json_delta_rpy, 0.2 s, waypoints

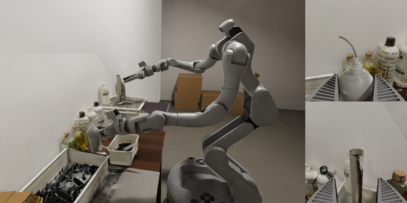R 711 -230 346, 89 30 -34, 31 -95 0, 78. L 733 355 199, 90 -26 -34, -28 -96 0, 67. Camera 283 1220 708, 13 -93 -34, -99 -14 0

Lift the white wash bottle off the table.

{"right": {"position": {"x": 0.2, "y": 0.0, "z": 0.6}, "rotation": {"roll": -0.1, "pitch": 0.2, "yaw": 0.1}, "grip": 0.67}, "left": {"position": {"x": -15.0, "y": -63.0, "z": 27.3}, "rotation": {"roll": -0.1, "pitch": 0.3, "yaw": -5.1}, "grip": 0.51}}
